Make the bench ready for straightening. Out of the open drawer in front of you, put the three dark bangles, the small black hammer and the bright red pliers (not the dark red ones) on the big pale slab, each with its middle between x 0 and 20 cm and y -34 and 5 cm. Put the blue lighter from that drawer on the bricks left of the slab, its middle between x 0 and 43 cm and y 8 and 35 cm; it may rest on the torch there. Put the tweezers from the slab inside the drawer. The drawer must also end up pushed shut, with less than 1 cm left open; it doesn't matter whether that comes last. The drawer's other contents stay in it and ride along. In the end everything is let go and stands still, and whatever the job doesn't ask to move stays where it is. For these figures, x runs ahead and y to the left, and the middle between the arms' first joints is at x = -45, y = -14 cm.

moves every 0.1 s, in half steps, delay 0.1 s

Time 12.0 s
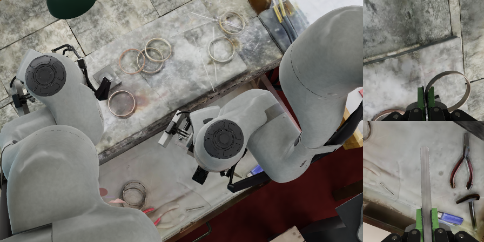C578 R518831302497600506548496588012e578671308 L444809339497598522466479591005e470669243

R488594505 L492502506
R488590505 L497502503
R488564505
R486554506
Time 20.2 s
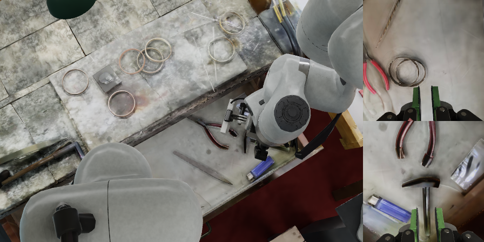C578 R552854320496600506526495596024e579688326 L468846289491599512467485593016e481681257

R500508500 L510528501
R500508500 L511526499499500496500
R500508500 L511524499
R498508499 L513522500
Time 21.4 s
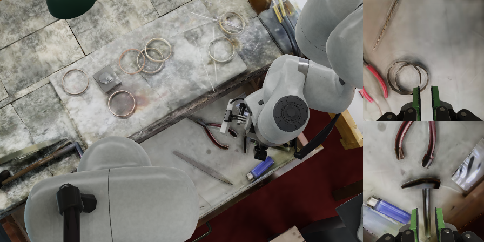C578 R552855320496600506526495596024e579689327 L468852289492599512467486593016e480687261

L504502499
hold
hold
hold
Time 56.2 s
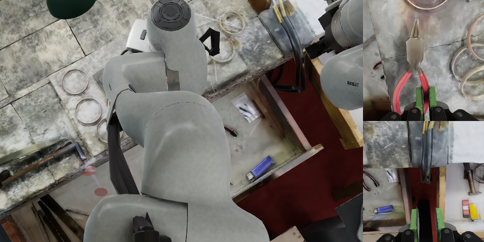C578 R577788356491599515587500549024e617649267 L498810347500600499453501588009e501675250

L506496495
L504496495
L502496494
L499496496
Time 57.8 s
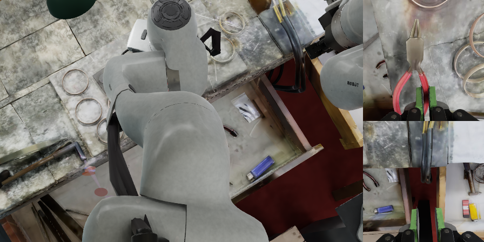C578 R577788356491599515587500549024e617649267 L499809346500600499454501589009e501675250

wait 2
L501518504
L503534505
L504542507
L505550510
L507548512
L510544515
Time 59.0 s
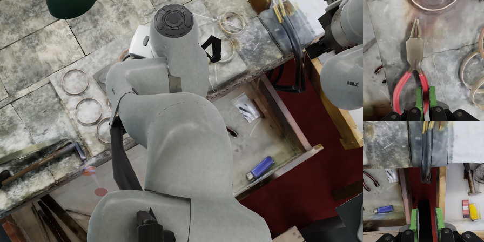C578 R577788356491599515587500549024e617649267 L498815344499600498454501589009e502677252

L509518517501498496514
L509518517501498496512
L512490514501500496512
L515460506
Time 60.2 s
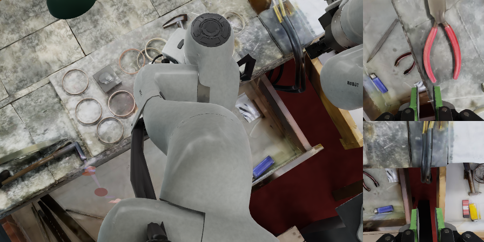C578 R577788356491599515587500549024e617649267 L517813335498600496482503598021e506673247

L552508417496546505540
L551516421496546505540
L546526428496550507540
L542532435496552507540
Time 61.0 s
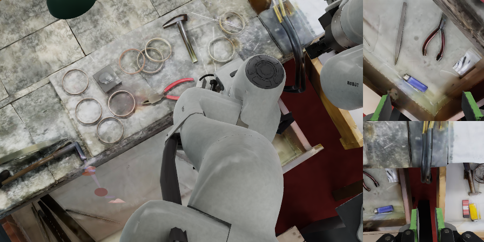C578 R577788356491599515587500549024e617649267 L534822319493600494525507597087e512673245

L535580467496548507500
L538580472496548507500
L540578477498548508500
L543578482498548508500
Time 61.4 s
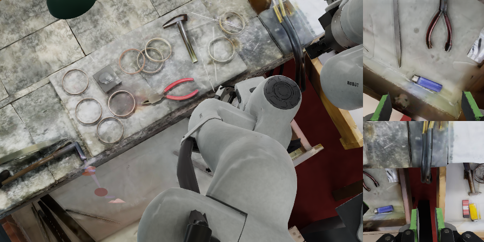C578 R577788356491599515587500549024e617649267 L540834312490599494546510588087e517679248

L543578482498548508500
L542576483496546505500
L530556490498534506500
L525550493499530504500e530542511
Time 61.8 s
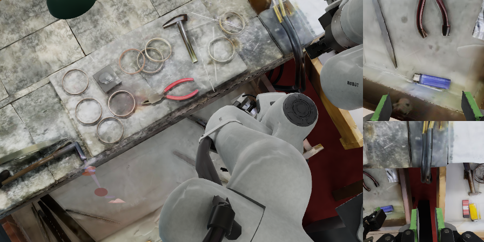C578 R577788356491599515587500549024e617649267 L548846307486599495564513575087e523687251

L520542496499530504500
L518538495499528504500
L513530498501522504500
L511526499501520504500
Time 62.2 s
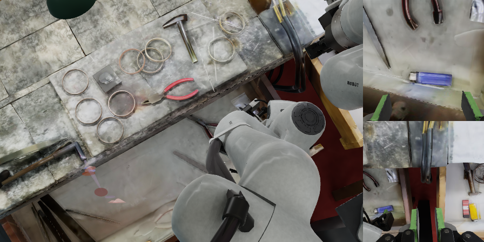C578 R577788356491599515587500549024e617649267 L551851306485599495571514569087e526692252

L508524500501520504500
L506520502501518504500
L506520502501516504500
L506518502501514504500
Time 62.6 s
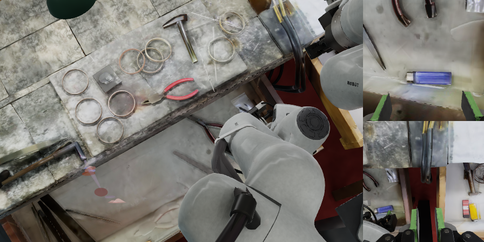C578 R577788356491599515587500549024e617649267 L553855305484599495576515564087e528695252

L506518500501516504500
L506518500501516504500
L504514499501514504500
L501510502501510502500
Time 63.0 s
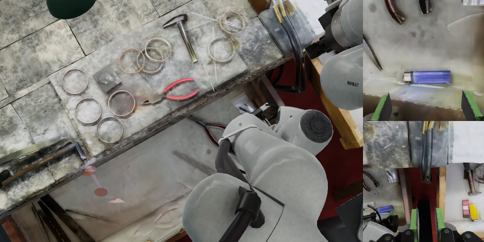C578 R577788356491599515587500549024e617649267 L554857304484599496578516560087e529697252

L499506504501508502500
L496504505501508502500
L496502505501508502500
L496502505501508502500
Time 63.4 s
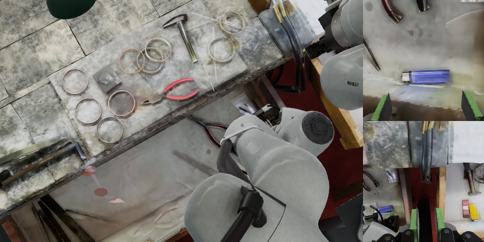C578 R577788356491599515587500549024e617649267 L555858304483599496579516559087e529697253

L496502505
L497502503
L495502503
L495500503
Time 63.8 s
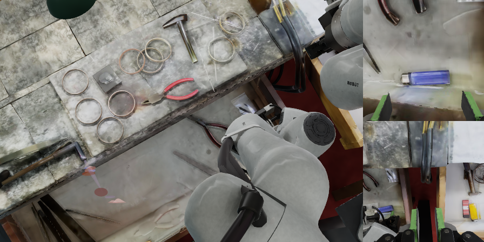C578 R577788356491599515587500549024e617649267 L555858304483598497581516557087e529698253

L495500503
hold
hold
hold
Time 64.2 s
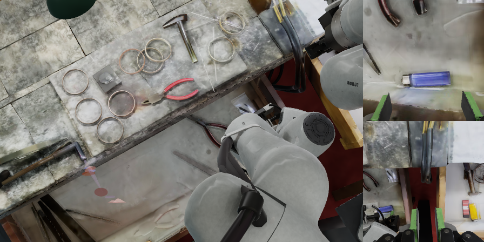C578 R577788356491599515587500549024e617649267 L554858304482598497581516557087e529698253

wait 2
L502522499497496497500
L502544499491494495500
L502560499492494493500
L507568498492494493500
L509562497493494494500
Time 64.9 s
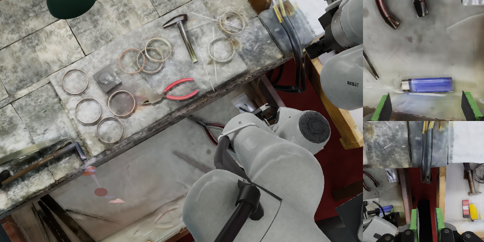C578 R577788356491599515587500549024e617649267 L553864305483598495580517558087e529702255

L514554496495496494500
L518538495495496494500
L518526495497498495500
L518514497497498495500
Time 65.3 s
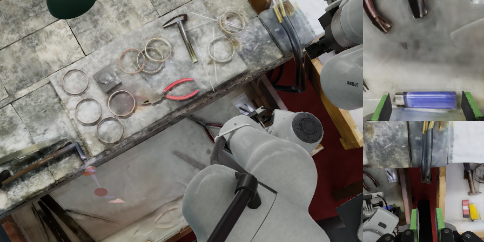C578 R577788356491599515587500549024e617649267 L552871305483598494580517558087e529708258

L516506496497496495500
L514502494497496495500
L512500493497496497500
L506500487495496496500
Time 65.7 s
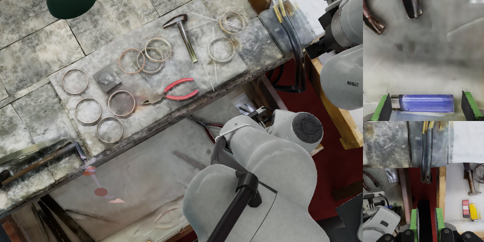C578 R577788356491599515587500549024e617649267 L553872305484598494580517558087e529710258

L499500483495496496500
L494500479497496497500
L487500475
L485498473
L482498470497498495500
L479500467500498492500
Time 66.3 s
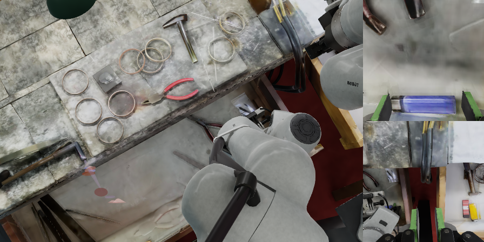C578 R577788356491599515587500549024e617649267 L553872305485599495580516558087e529710258

L477502464501498490500
L475502463502498488500
L472502460502500488500
L471504458502500488500
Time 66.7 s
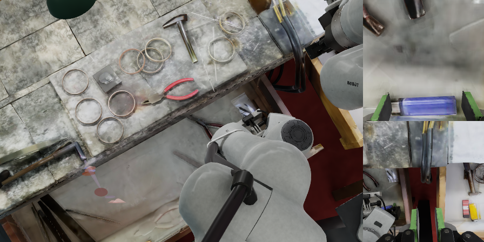C578 R577788356491599515587500549024e617649267 L553873305490600499581509559087e528710259

L468508455502500488500
L466512454501500490500
L464514452500500492500
L464516452
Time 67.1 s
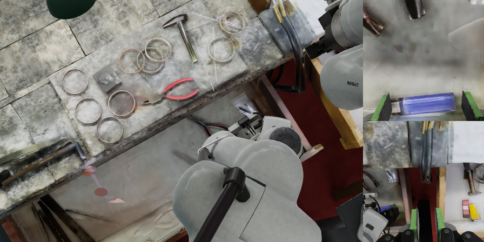C578 R577788356491599515587500549024e617649267 L553872306499600505581498558087e525709260

L464518452494500500500
L464520452491500502500
L464520452491500503500
L464520452491500503500
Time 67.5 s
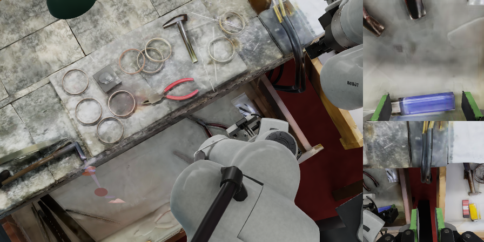C578 R577788356491599515587500549024e617649267 L553871306500600506581496558087e525708260

L464518452491500503500
L464518452491500503460
L464516452491500503460
R481522492500500500476 L464514452491500503460
R465542483500500500476 L470516454494500500460e495500503
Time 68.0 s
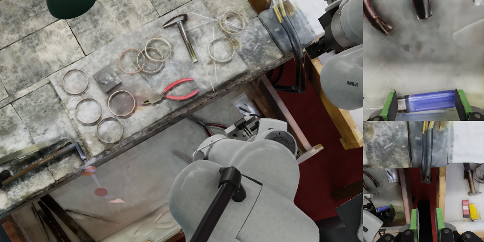C578 R577788356491599515587500549023e617649267 L551870305499600505581498559064e524707260

R500500500500500500478 L500500500500500500460
R500500500500500500493 L500500500500500500460
R507488506 L496504493497498503467
R506488502 L496504493497498503483
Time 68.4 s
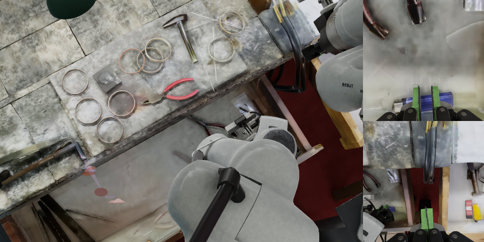C578 R575791355492599514587500549000e616649270 L552869306500600507581496558011e524706260

R507490498 L496502493498498501493
R507492498 L498502493
R507492498 L498502493
R507492498 L498502493
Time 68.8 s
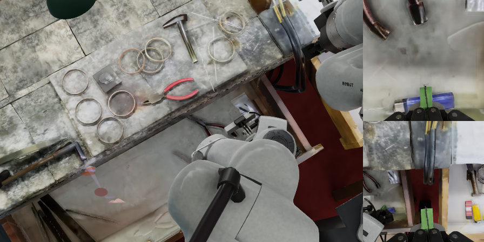C578 R575791356491599515587500549000e616649270 L552869306500600506581496559000e524706260

R507492498 L500500494
R507492498 L502500494
R505492497 L502500494
R503492497 L501500496
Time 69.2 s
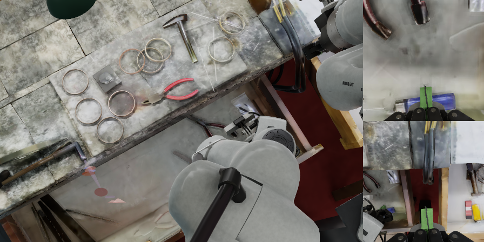C578 R576790356492599514588500548000e616649269 L551869306500600506581497559000e524706260

R503494497 L501500496
R501496496 L499500496
R502500494 L499500496
R502502494 L499500496
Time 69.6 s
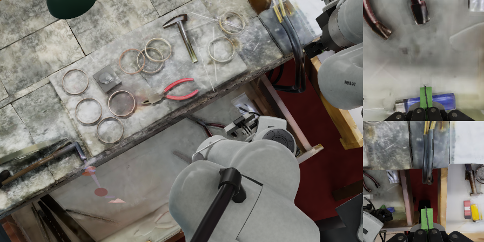C578 R576789356491599515587500549000e616649268 L552869306500600506581497559000e524706260

R502504494 L499500496
R501504496 L499500496
R499502498 L499500496
L499500496
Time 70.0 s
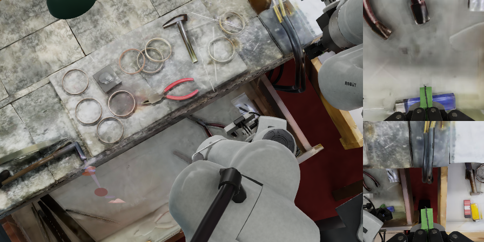C578 R576790355492599514587500549000e616649268 L552869306500600506581497559000e524706260

L499500496
L499500496
L499500496
hold
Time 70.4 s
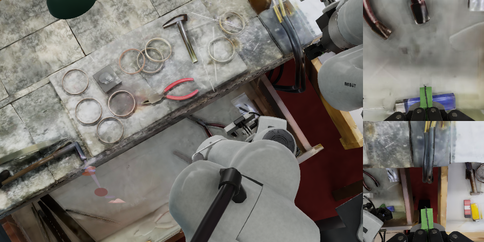C578 R576789355492599514587500549000e616649268 L552869306500600506581497559000e525706259

L502480494497500503500
L504460493494500507500
L509456490488500513500
L512454495484498518500
L514458502484498518540
